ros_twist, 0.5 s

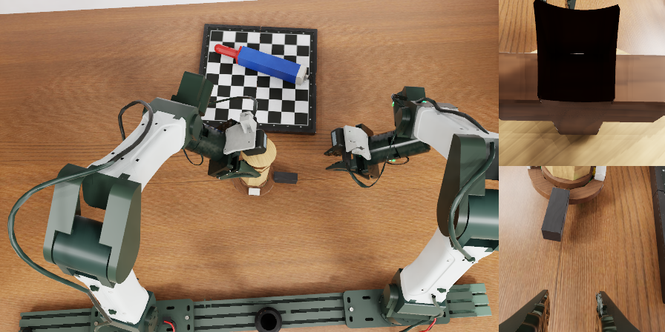R 299 -149 65, 2 81 -59, 100 0 3, 31. L 291 11 107, -16 -76 -63, -99 12 11, 53. Camera 8 26 895, 33 0 -94, -5 -100 -1

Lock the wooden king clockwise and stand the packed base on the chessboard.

right_twist: {linear: {x: 0.001, y: -0.002, z: 0.001}, angular: {x: 0.00, y: 0.00, z: 0.00}}
right_gripper: {position: 0.032}
left_twist: {linear: {x: 0.115, y: 0.033, z: 0.017}, angular: {x: -0.01, y: 0.00, z: 0.12}}
left_gripper: {position: 0.012}
